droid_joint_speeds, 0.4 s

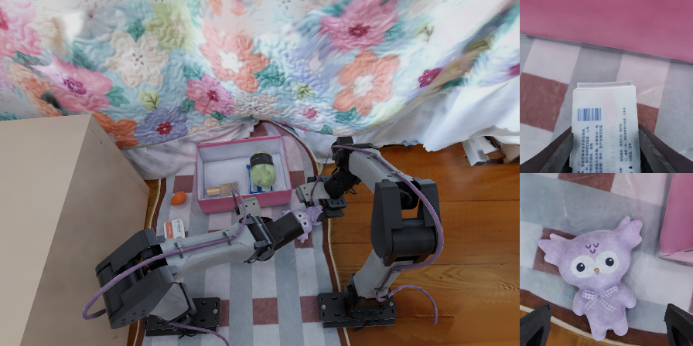R joints 1 100 63 -60 -26 -105, 271 -149 83, -12 44 -89, 97 26 0, 81. L joints -62 87 48 -44 -33 -75, 203 41 97, 53 16 -83, 27 -96 -1, 41. Camera -80 8 890, 51 0 -86, -4 -100 -2

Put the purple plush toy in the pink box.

[0.00, 0.00, 0.00, 0.00, 0.00, 0.00, 0.08, 0.33, -0.19, 0.20, -0.15, 0.09, 0.46, 1.00]
